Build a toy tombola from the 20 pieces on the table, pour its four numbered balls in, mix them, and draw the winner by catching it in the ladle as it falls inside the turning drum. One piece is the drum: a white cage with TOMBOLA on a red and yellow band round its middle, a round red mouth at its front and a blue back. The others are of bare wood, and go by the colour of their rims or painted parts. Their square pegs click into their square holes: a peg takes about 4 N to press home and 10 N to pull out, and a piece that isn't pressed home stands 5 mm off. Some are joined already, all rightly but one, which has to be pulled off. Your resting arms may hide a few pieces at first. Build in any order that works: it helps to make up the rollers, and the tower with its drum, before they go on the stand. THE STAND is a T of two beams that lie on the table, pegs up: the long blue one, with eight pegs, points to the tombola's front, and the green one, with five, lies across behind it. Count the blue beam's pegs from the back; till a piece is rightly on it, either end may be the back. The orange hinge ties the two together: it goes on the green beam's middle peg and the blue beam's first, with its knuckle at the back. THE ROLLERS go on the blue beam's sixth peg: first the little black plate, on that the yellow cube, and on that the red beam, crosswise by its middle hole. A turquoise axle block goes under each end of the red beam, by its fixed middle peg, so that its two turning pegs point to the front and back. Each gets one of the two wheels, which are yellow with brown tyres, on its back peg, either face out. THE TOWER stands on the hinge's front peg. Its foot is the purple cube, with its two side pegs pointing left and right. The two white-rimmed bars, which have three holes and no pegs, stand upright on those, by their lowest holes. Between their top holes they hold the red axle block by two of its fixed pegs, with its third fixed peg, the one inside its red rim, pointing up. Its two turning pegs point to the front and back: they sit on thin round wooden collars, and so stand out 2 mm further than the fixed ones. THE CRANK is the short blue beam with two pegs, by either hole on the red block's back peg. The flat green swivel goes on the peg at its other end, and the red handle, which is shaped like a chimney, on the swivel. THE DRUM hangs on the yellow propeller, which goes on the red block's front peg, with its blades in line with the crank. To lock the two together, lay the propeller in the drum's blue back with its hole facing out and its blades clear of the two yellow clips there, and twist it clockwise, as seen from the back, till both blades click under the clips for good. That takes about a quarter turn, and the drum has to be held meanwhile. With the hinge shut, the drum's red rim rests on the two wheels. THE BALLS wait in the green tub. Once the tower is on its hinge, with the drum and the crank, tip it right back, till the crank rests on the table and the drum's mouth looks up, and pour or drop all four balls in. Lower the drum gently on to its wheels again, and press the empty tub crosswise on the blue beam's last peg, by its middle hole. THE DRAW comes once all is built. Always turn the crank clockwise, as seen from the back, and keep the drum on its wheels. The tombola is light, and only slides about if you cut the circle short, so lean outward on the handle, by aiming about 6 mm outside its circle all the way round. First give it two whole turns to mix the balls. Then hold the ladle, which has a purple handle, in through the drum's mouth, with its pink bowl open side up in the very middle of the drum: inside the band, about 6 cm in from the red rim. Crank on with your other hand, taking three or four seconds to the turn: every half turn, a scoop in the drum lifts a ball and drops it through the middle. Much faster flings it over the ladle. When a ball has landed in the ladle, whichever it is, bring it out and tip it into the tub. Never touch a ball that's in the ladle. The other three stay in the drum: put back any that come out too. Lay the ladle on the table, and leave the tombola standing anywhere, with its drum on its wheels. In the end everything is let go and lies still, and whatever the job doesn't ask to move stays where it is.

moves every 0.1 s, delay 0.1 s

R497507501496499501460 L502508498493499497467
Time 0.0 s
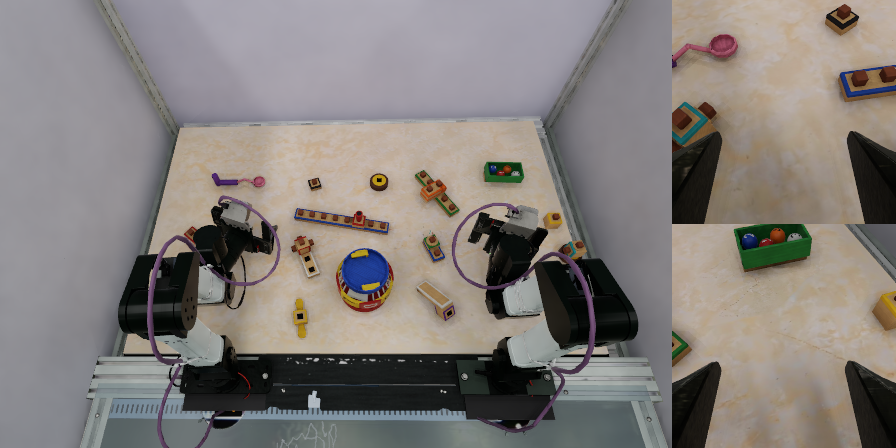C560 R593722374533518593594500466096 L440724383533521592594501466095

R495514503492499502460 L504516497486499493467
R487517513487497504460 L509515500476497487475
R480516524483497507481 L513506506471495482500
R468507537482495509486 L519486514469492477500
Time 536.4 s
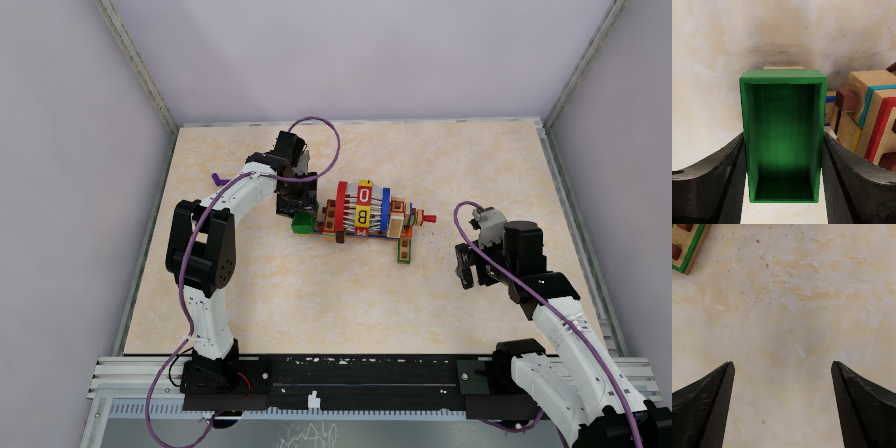C560 R568718346475571566594501535075 L470727387522593530598480492052

L502504493496501499490
L502504493496501499490
L502503494496501499490
L503503495497501499490
L503503495497501499490
L503503495497501499490
L503503495497501499490
L503503495497501499490
L503503495497501499490
L503503495497501499490
L503503495497501499490
L503503495497501499490
L503503495497501499490
L501504495498501501490
L499505495499502504490
L499505498504501507490
L499505500509500510490
L498506500513499513490
L497506501514498514490
L496509499514498515490
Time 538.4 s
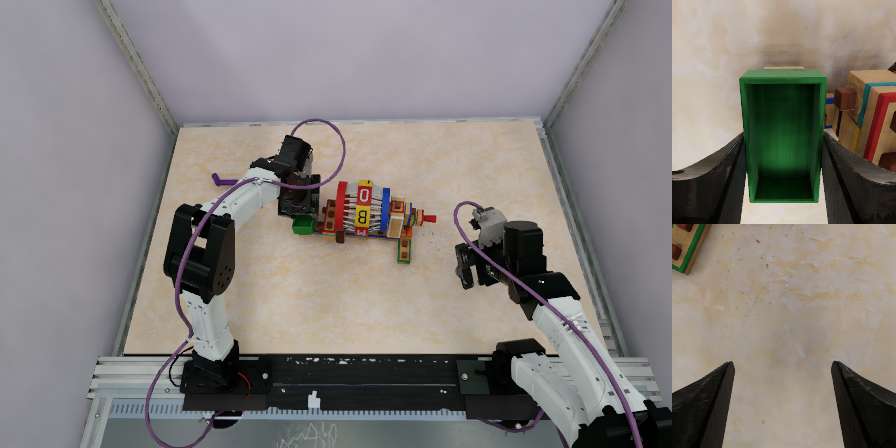C560 R568718346475571566594501535075 L471727387515591537599488490052

L496511497514498515490
L495519491506499511490
L495526485497500507490
L492531482491499505490
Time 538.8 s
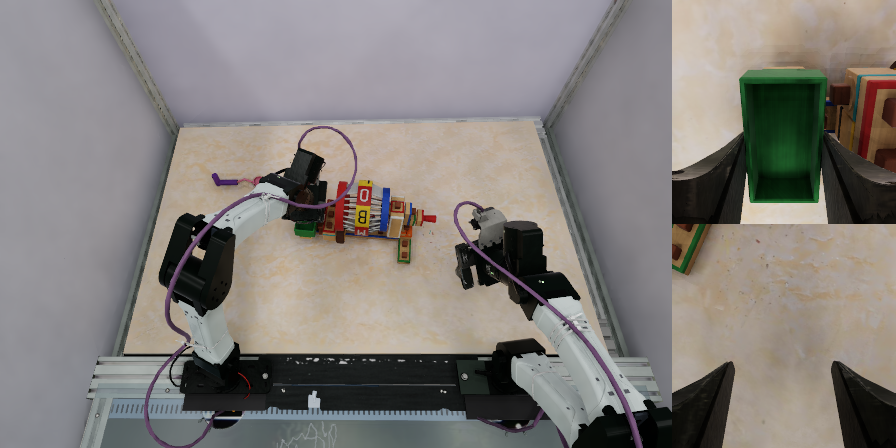C560 R568718346475571566594501535075 L472727385506587550599500488052

L489536477487499505490
L489536477487499505490
L489536477487499505490
L489536477487499505490
L489536477487499505490
L492526485491499504490
L496516493495499502490
L497512496497499501490
L498508500499499501490
L498508499
L498509499
L497509498
L497509498
L497509498
L497509498
L497509498
L497509498
L497509498
L497509498
L497509498
L497509498
L497509498
L497505493496500502490
L496501489495500502490
L493499485487500503490
L490497482479499505490
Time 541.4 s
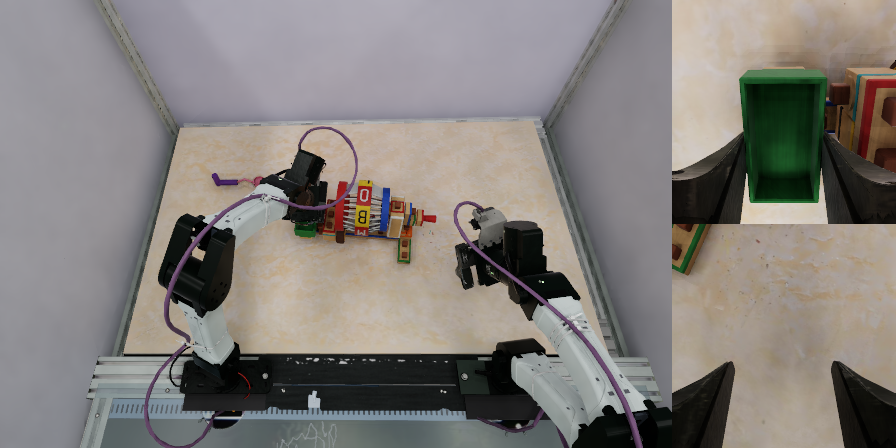C560 R568718346475571566594501535075 L472727385506587549599500488052

L491494491477499505490
L491492501479498504490
L492492509487498503490
L494492514494498500490
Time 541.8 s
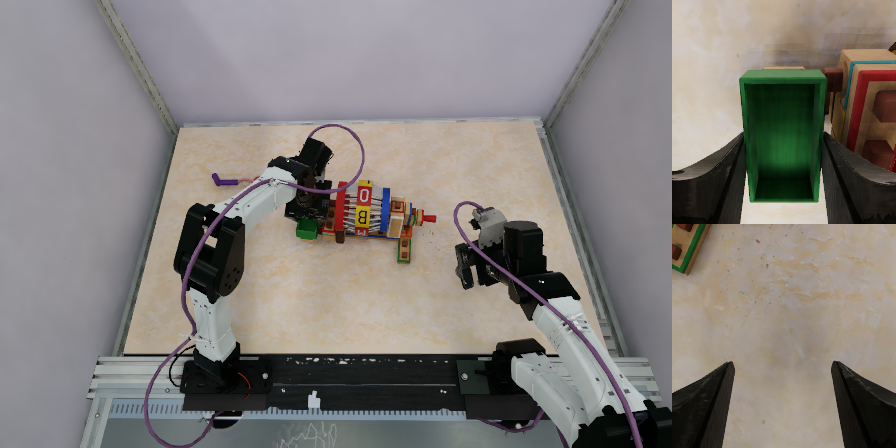C560 R568718346475571566594501535075 L473726383503595531599501486052

L494495515500498500490
L495496518504498499490
L495498517505498499490
L494501516504498499490
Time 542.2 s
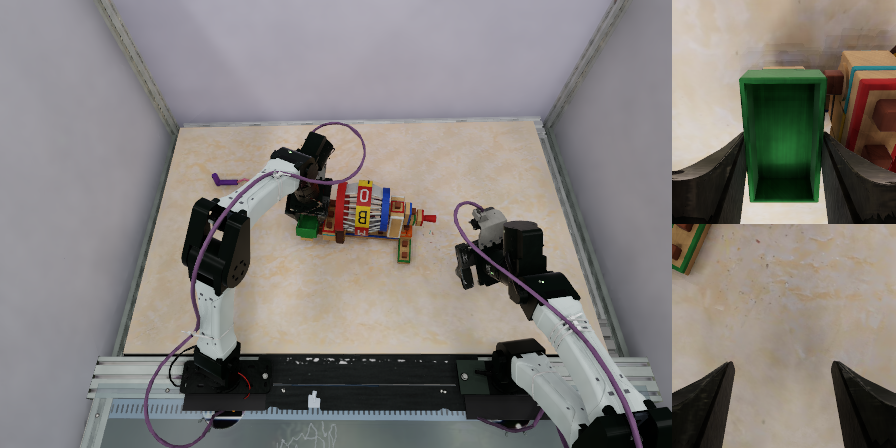C560 R568718346475571566594501535075 L473726383502596526599501486052

L494501515504498499490
L494501515504498499490
L494501515504498499490
L494501515504498499490
L494501515504498499490
L494501514504498500490
L494500512504498501490
L494499509503499502490
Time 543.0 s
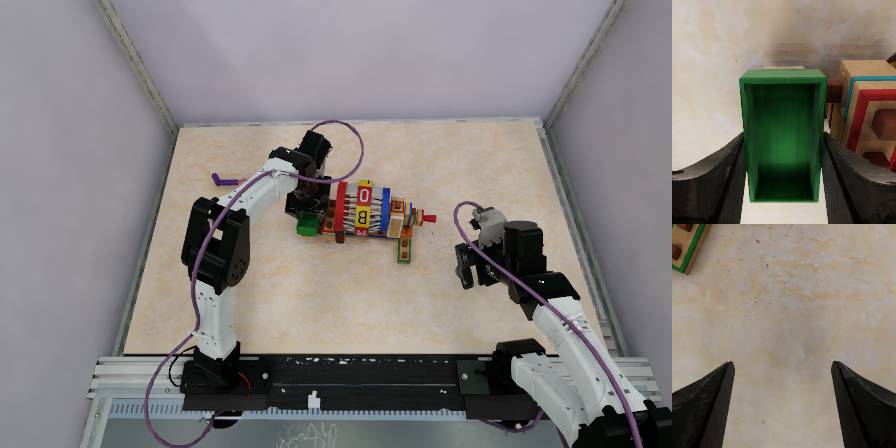C560 R568718346475571566594501535075 L473727385505596528599499487052

L494499505502499502490
L494498504
L494498503
L494498502
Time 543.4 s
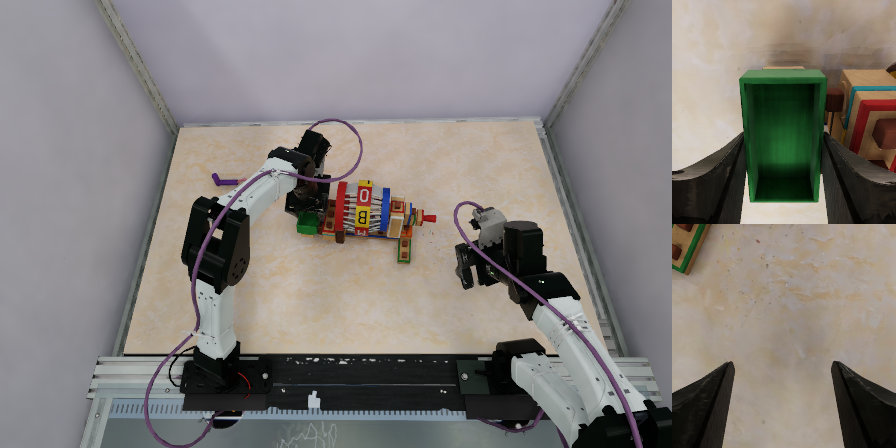C560 R568718346475571566594501535075 L473727386505596529599498488052

L495498502
L495498502
L496498501
L496498501
L497498501
L497498500
L498498500
L498498500
L499498500
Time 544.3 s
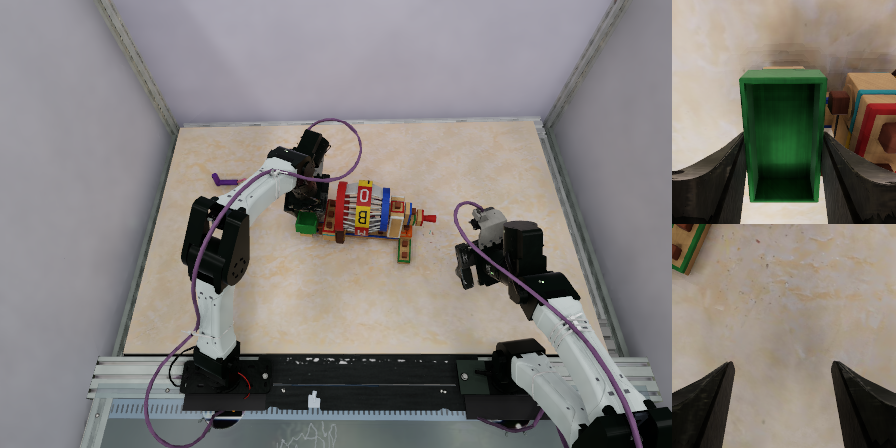C560 R568718346475571566594501535075 L472727387504596529599500488052

L499498500
L500498500
L500498500
L500498500
L500498500
L501498500
L501498501
L500498501
L499498502
L499498502
L499498502
L500498502
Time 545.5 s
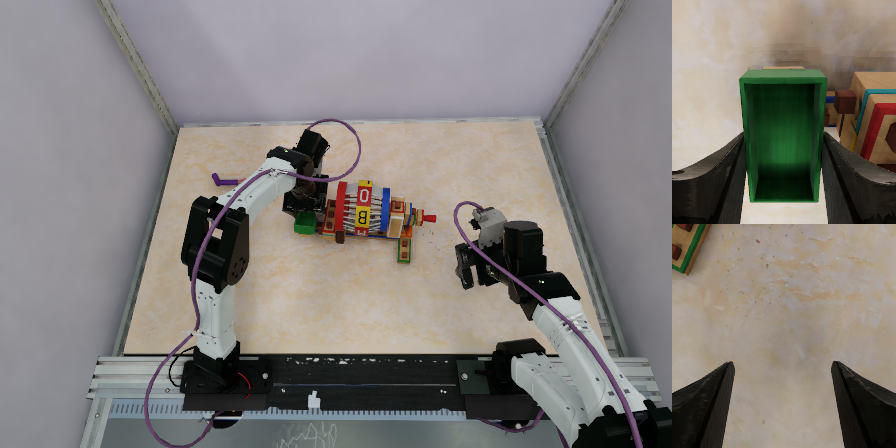C560 R568718346475571566594501535075 L471727387503596529599501488052

L501498502
L501498502
L501498502
L501498502
L501498502
L501498502
L501498502
L501498502
L501498502
L501498502
L501498502
L501498501
L502498501
L503498501
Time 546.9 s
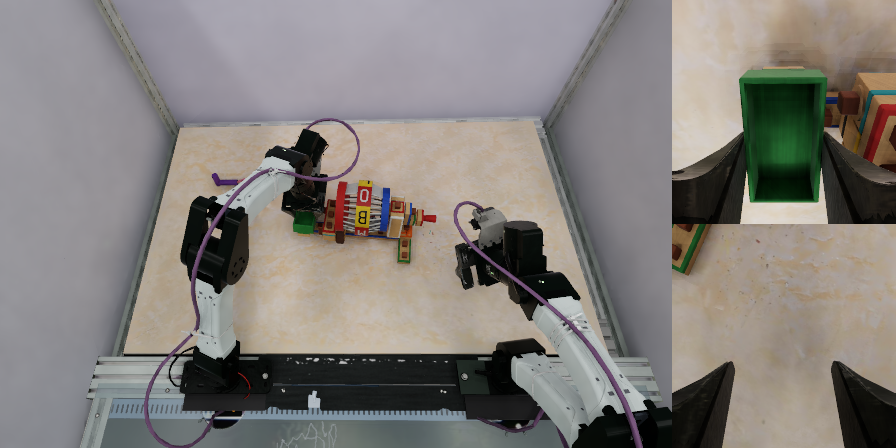C560 R568718346475571566594501535075 L471727387503596529599500488052

L503498501
L503499500
L502500500
L502500499
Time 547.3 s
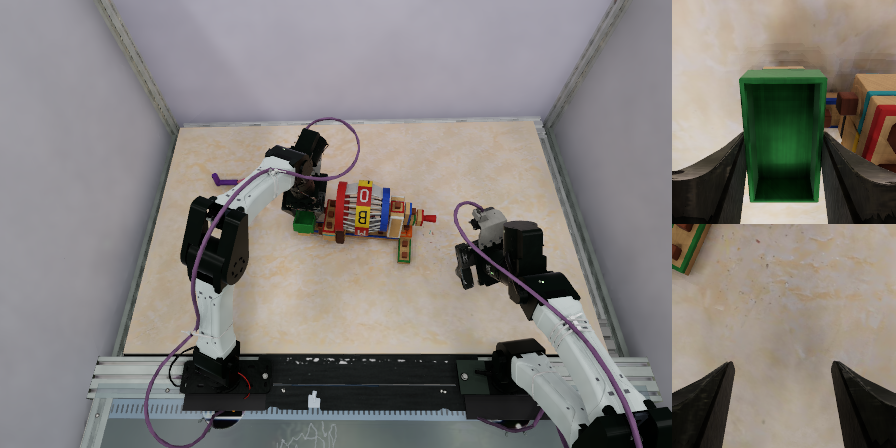C560 R568718346475571566594501535075 L471727387503596529599500488052

hold
L505499500499502490490
L509498501497503479490
L504498502497502476490
L496499502497500477490
L494499500499499486490
L496500498500500493490
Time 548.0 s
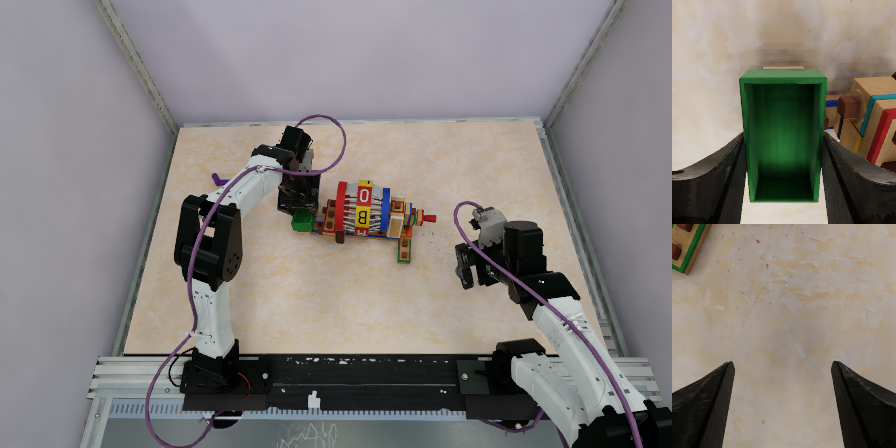C560 R568718346475571566594501535075 L470728389518595525598484491052

L500500497501501497490
L501501496
L500502496
L500502496
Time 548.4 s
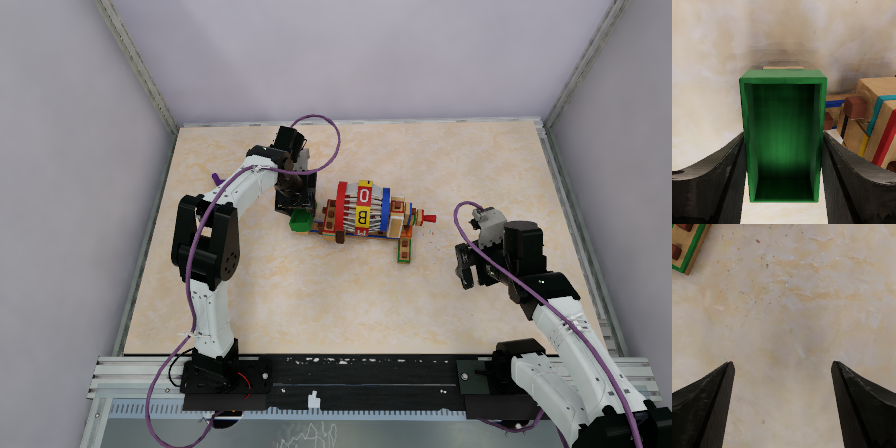C560 R568718346475571566594501535075 L469728389520595525598481492052

L503503492499502498490
L505504489498502497490
L506504487497502497490
L507505484496503497490
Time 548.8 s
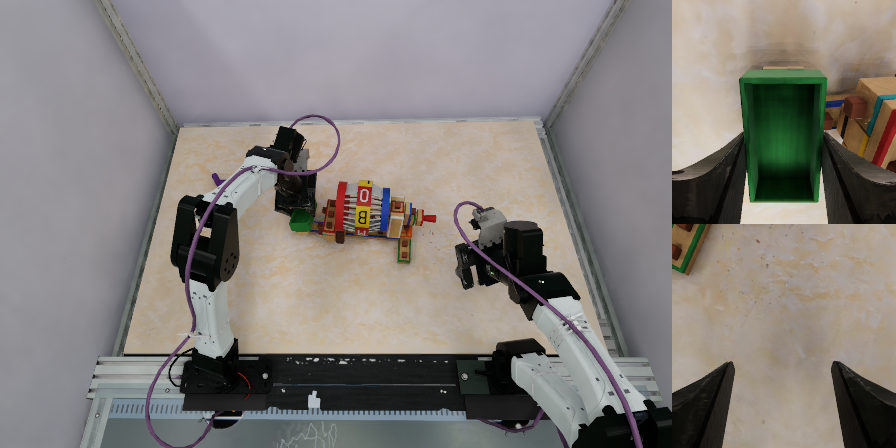C560 R568718346475571566594501535075 L469728389520594526598481491052

L505505484496502498490
L503506484495502498490
L504505486496502497490
L506504487496502496490
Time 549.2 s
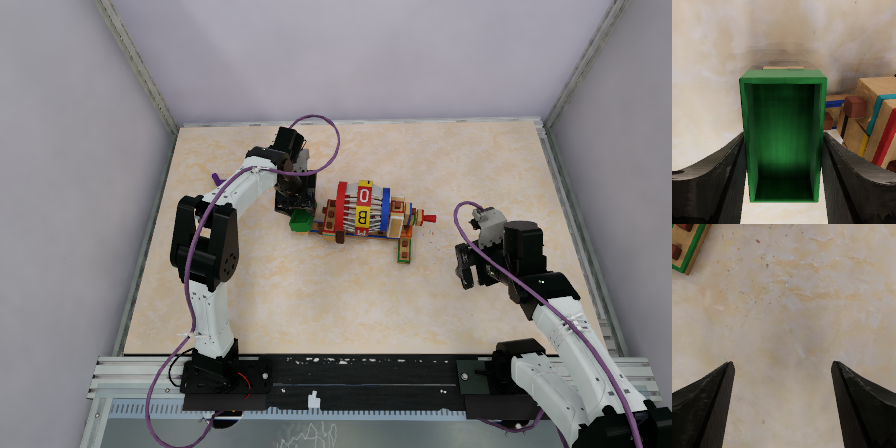C560 R568718346475571566594501535075 L469728389521594526598481491052

L505504489497502497490
L503504490498501498490
L503504490498501498490
L503504490498501497490
L503504490498501498490
L503504490497502498490
L504504490497502498490
L503504490497501498490
L503504491497501498490
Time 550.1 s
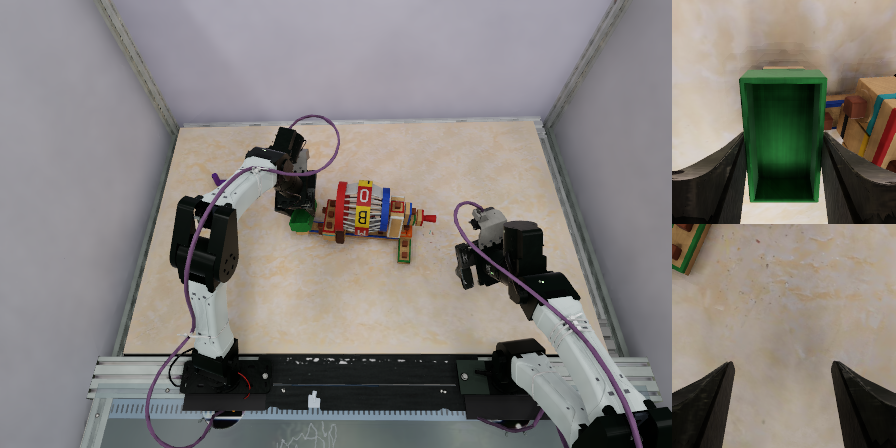C560 R568718346475571566594501535075 L469728389521594527598481491052

L503504491497501498490
L503504491496501498490
L503504491496501498490
L502504492496501499490
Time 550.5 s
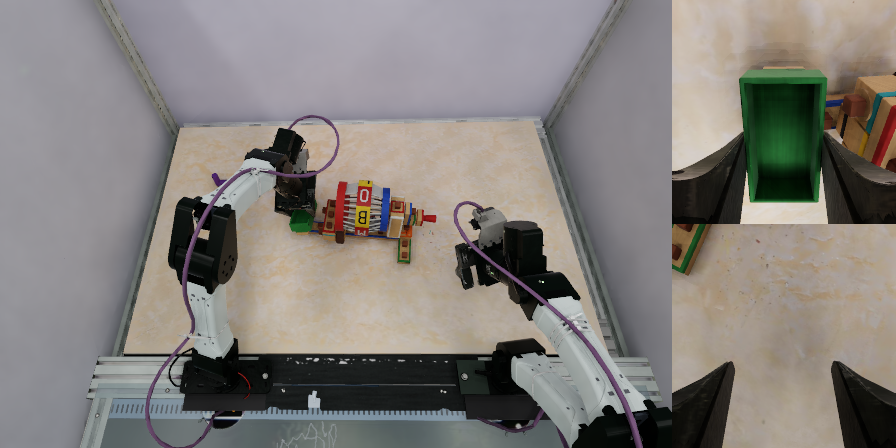C560 R568718346475571566594501535075 L469728388521594528598480491052

L502504492496501499490
L502504494497501499490
L502504494497501499490
L502504494497501499490
L502504495
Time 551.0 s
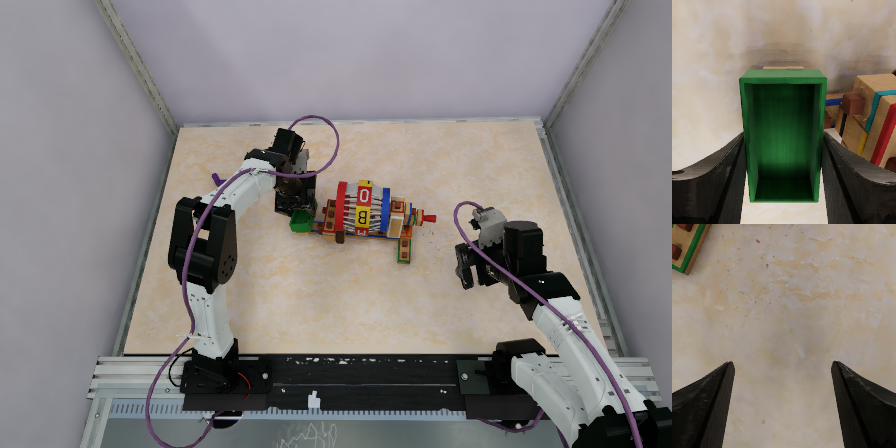C560 R568718346475571566594501535075 L469728388522594527597480490052

L502504495
L502504495
L502504495
L502503495
L501504495
L501504495
L501504495
L503503494
L504501493
L504501491
L505501490
L505501490
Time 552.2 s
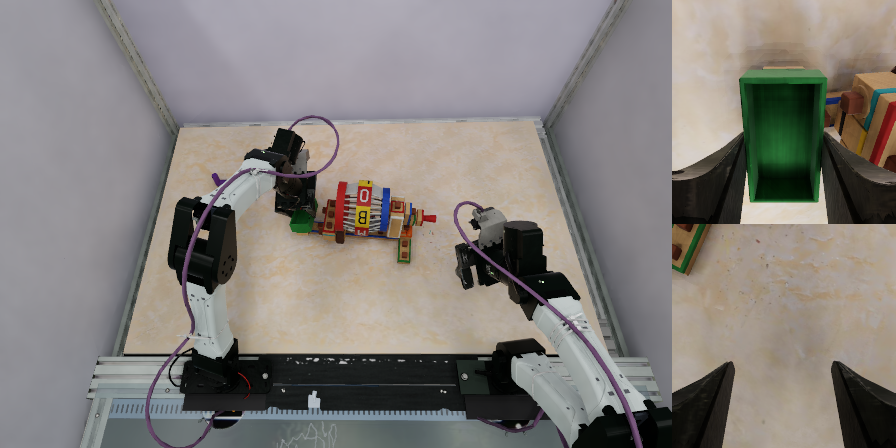C560 R568718346475571566594501535075 L469728388523594527597479490052

L504501491
L503502493
L502501497
L502501497
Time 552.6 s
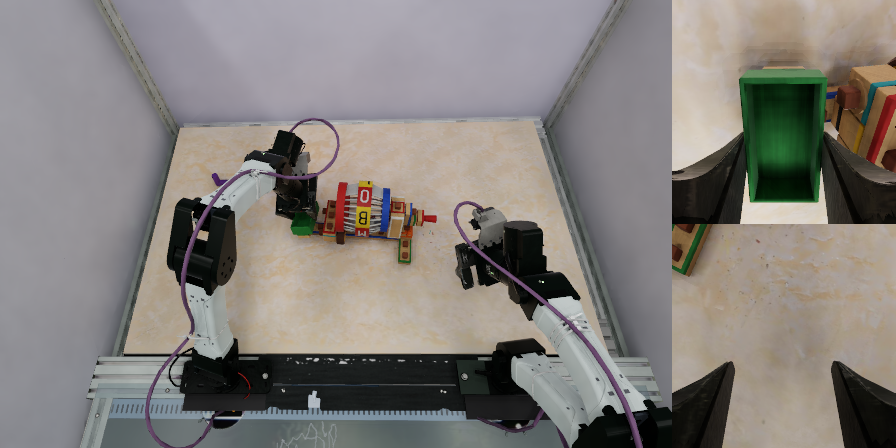C560 R568718346475571566594501535075 L470728386525594525597477490052

L502501497
L502501497
L502501497
L502501497
L501501498
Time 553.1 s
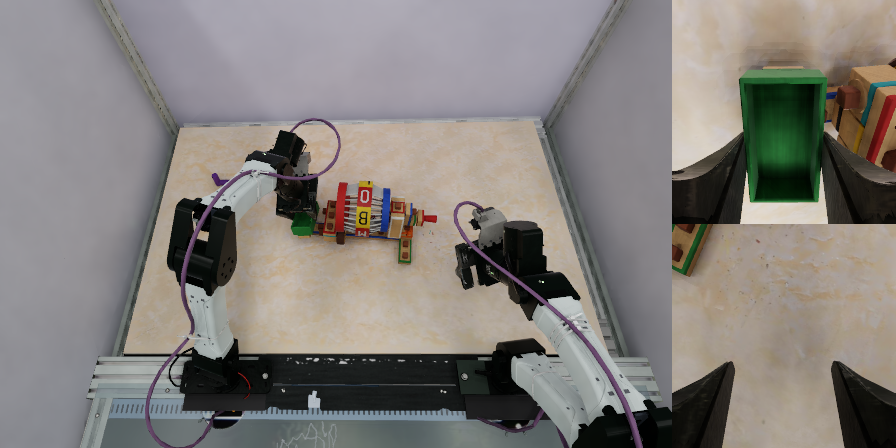C560 R568718346475571566594501535075 L470728386523594526597479490052

L501501498
L501501498
L501501498
L501501498
L501501498
L501501498
L501501498
L501501498
L500502500502498502490
L499503503506495504490
L498504503509496507490
L497504503512496510490
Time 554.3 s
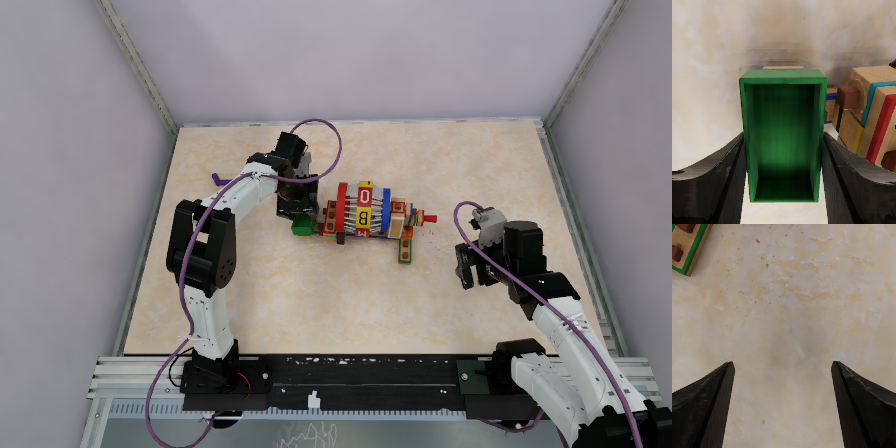C560 R568718346475571566594501535075 L470728386520593530598482491052

L497505504513497512490
L496505504514497513490
L496507502514498513490
L496508500514498514490
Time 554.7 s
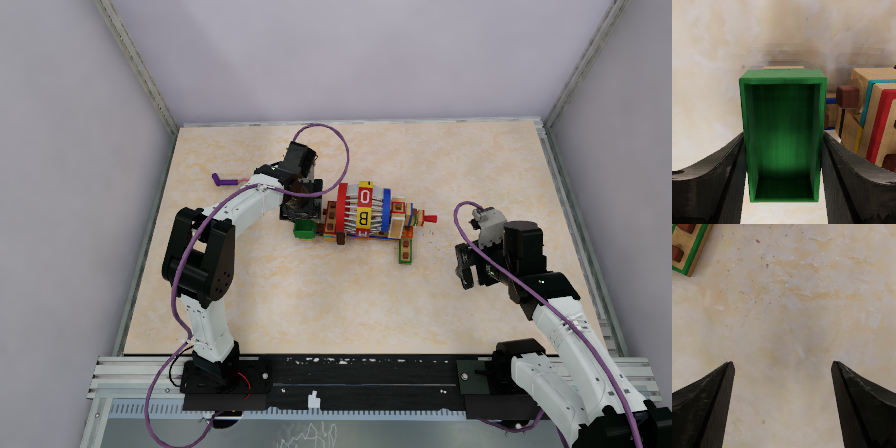C560 R568718346475571566594501535075 L471728384512591540599492490052

L496515495507500510490
L495521489498501507490
L492523486493501504490
L490528482489501504490
